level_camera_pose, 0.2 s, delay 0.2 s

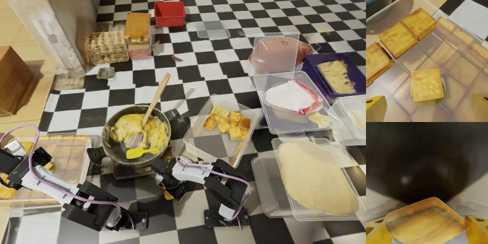R -41 948 222, -8 98 -18, 78 -5 -62, 65. L -594 726 287, -54 69 49, 67 0 74, 76. Camera 967, 1 83 55, 100 -1 0
R490737305492598482578495438065 L352682322446569549567500574076

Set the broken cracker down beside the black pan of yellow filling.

R488738306487597482579499438063 L352682322446569549567500574077
